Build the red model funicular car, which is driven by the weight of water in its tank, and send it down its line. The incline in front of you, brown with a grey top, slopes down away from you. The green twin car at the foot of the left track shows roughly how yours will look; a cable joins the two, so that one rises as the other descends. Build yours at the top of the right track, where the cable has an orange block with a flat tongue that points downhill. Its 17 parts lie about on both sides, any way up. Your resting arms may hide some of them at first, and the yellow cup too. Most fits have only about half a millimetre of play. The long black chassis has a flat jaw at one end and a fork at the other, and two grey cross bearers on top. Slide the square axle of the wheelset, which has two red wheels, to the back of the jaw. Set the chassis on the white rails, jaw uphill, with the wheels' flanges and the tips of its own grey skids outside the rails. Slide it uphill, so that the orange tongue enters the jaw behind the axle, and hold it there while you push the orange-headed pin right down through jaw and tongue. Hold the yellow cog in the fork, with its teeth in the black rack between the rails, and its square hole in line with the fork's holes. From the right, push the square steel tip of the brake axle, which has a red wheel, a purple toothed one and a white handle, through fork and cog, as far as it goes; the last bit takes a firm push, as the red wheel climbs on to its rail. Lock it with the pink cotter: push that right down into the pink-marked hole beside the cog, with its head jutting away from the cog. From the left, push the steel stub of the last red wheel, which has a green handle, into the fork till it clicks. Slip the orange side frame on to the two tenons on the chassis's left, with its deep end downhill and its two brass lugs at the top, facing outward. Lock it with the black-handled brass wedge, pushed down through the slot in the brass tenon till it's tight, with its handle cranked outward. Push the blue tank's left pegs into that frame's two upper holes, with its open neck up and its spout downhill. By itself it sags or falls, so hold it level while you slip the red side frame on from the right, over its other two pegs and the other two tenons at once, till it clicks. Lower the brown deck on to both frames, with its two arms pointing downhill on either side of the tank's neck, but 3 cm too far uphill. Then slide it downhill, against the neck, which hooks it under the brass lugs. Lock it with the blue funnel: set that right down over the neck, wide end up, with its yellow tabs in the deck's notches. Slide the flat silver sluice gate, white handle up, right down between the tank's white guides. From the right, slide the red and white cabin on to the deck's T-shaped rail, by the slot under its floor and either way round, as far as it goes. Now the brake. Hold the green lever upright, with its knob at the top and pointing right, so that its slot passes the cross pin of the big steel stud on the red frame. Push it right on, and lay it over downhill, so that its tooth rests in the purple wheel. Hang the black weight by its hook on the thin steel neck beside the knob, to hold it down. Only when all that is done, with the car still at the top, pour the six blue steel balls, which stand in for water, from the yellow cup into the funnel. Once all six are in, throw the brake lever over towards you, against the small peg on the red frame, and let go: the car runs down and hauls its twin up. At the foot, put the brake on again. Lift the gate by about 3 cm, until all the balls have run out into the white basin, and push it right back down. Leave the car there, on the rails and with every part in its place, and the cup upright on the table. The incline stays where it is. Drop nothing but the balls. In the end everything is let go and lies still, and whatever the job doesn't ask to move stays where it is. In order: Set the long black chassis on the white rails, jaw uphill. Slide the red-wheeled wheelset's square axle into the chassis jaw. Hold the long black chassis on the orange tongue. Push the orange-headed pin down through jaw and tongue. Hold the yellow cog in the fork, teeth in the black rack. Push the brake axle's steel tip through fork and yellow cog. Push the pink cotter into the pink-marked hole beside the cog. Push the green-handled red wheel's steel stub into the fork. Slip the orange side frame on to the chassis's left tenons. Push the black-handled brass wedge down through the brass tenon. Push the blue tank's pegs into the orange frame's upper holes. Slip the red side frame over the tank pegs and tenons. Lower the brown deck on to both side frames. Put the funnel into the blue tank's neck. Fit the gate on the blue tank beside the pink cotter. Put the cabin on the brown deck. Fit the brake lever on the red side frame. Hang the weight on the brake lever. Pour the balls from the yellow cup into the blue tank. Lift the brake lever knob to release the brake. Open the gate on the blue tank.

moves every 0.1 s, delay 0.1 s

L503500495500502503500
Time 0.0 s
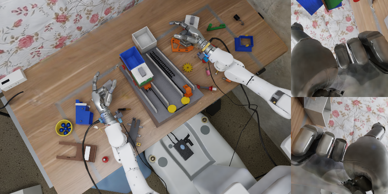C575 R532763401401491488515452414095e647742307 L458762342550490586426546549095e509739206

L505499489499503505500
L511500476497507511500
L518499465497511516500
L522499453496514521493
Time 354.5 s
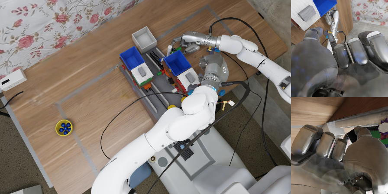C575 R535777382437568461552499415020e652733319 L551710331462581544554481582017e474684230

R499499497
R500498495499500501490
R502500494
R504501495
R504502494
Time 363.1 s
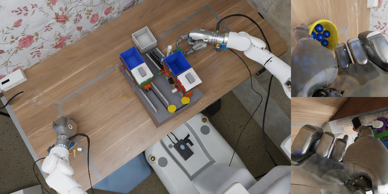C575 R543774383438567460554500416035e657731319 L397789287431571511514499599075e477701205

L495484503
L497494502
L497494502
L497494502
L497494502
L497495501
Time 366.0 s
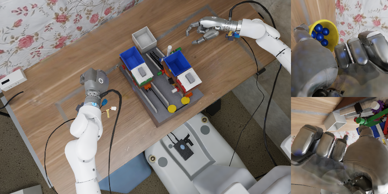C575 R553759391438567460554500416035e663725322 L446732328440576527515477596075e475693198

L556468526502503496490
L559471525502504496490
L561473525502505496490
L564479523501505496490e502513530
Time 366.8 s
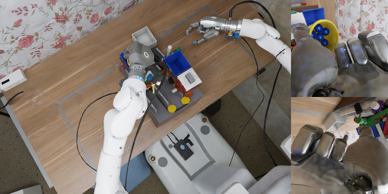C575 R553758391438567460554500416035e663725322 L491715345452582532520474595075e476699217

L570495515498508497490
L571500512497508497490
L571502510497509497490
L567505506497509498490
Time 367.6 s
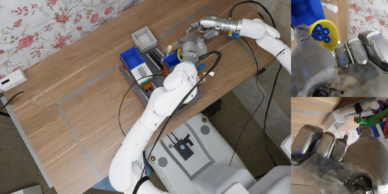C575 R553758391438567460554500416035e663725322 L541717351464587534537480591075e486705241

L530507498498505501490
L519505498499503501490
L512503499
L506502500
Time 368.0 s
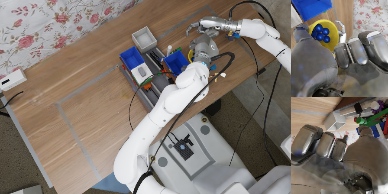C575 R553758391438567460554500416035e663725322 L548719351465587534541482590075e488706245

L504501500
L502501500
L502501500
L502501500
L502501500
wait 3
L497501499500501492490
L494500499501501483490
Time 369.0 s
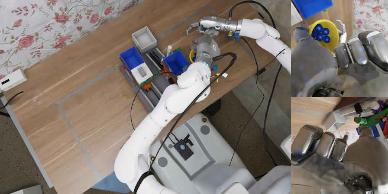C575 R553758391438567460554500416035e663725322 L551719350469588535542480588075e488707243

L485502500501499480490
L483503499501498480490
L486504499501499480490
L487504499501499480490
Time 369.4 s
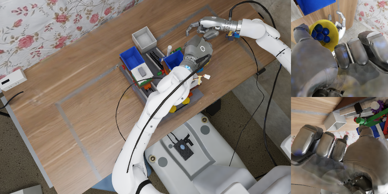C575 R553758391438567460554500416035e663725322 L548719350492593537536468588075e487711235

L487505499500499483490
L488506499499499485490
L491505500500499485490
L491504501500499485490
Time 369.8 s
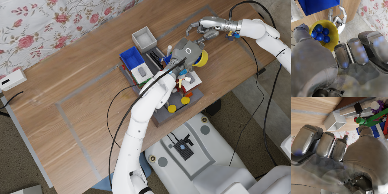C575 R553758391438567460554500416035e663725322 L544720350514591538528460587075e487716228

L491505500499499485490
L491504500500499485490
L492504500500499486490
L492504500500499486490
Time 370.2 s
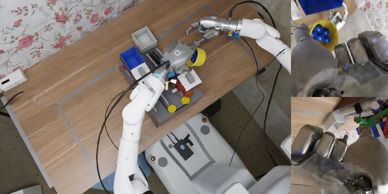C575 R553758391438567460554500416035e663725322 L542721350532587539519454587075e488719225

L493503500500499489490
L495502500500500491490
L497500500500500492490
L497500501500500492490
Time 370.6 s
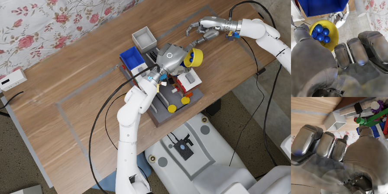C575 R553758391438567460554500416035e663725322 L540722350544581539511452587075e490722223

L497500500500500492490
L496500500500500493490
L496499500500499493490
L497499501501499492490
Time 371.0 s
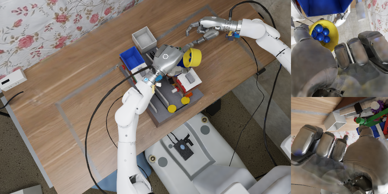C575 R553758391438567460554500416035e663725322 L539723350551577538508452587075e491723222

L497499500501500492490
L497500500500500492490
L496500501500500492490
L497500500500500492490
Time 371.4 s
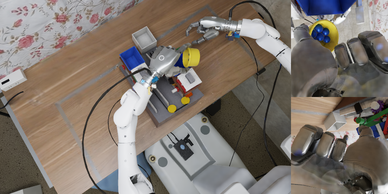C575 R553758391438567460554500416035e663725322 L539723350559571539502451587075e492725222

L497500500500500492490
L498500500500500493490
L497500500500500493490
L497500500501500492490
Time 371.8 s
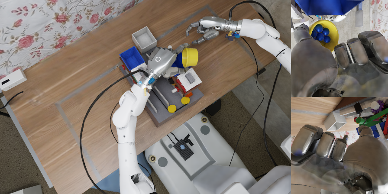C575 R553758391438567460554500416035e663725322 L538724350564566539498451587075e494726223

L497500500501500491490
L498500500500500491490
L497500500500499492490
L497500500500500492490
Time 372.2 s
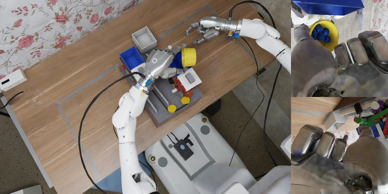C575 R553758391438567460554500416035e663725322 L537724350571558539492451587075e496727223

L497500500500500491490
L496500501500500491490
L497500500501500491490
L497501500500500492490
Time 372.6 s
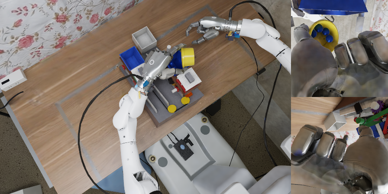C575 R553758391438567460554500416035e663725322 L536724350577550539488451586075e497729224

L497502500500500491490
L497502500500500492490
L498502500500499495490
hold
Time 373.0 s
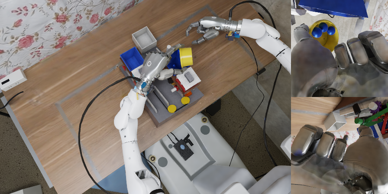C575 R553758391438567460554500416035e663725322 L535724350582542540483452586075e499730226

hold
hold
hold
hold
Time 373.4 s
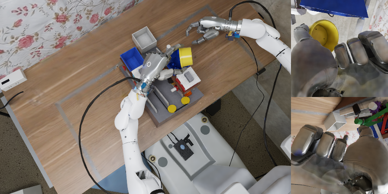C575 R553758391438567460554500416035e663725322 L535724350582541540482452586075e500731225

hold
hold
hold
hold
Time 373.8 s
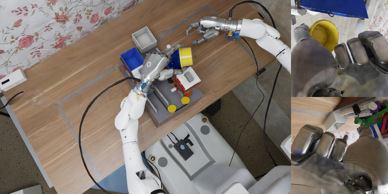C575 R553758391438567460554500416035e663725322 L535724350582541540482453586075e499730225

L494500499499500503490
L488499497498500506490
L472495493496498513490
L460493489495497519490
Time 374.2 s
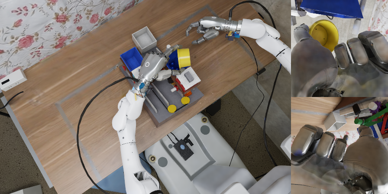C575 R553758391438567460554500416036e663725322 L532725349579547539484454587075e497728223

L445492484495497525490
L438494481495497529490
L433500479495496530490
L435505478495497530490
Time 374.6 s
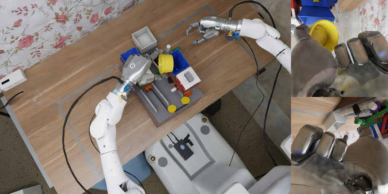C575 R553758391438567460554500416036e663725322 L510725342556574537496458591075e486717216

L438515476495497530490
L439520476496497529490
L445529475496498528490
L450534475496499527490
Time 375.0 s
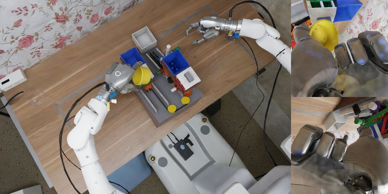C575 R553758391438567460554500416036e663725322 L486733332519593532509466594075e479707210

L458542475496500527490
L465547475497501527490
L474553474497502526490
L479558474497503525490
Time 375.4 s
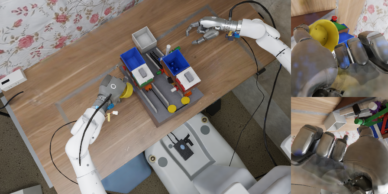C575 R553758391438567460554500416036e663725322 L468750323480594528521477595075e479705203

L487559476497504524490
L493560477497504523490
L499553481497504519490
L503549482497504516490
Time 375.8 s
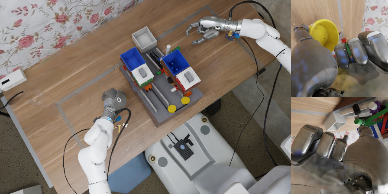C575 R553758391438567460554500416036e663725322 L460774314446580526532490594075e482708192

L504539487498504513490
L505533488498503511490
L505522492499502507490
L504515494499502504490
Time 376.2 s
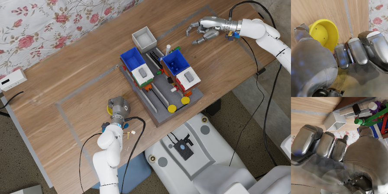C575 R553758391438567460554500416036e663725322 L460785311435571528536497593075e485710189

L502515497
L501518499
L501517499
L501513499
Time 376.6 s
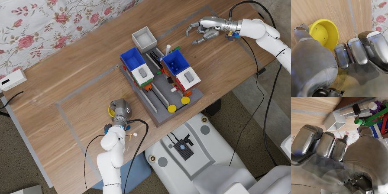C575 R553758391438567460554500416036e663725322 L460790310434569528538498593075e486712188

L501509500
L501509500
L500506499
L500503499
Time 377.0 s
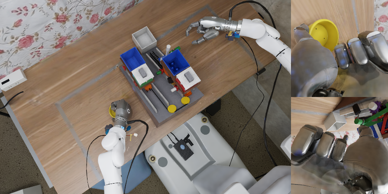C575 R553758391438567460554500416036e663725322 L460794310434570528538498593075e486713189

L500502499
L500502499
L500502499
L500502499
L500502499
L500502499
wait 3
R496501498
R493502496501501499500
R487505491502501498500 L500501499
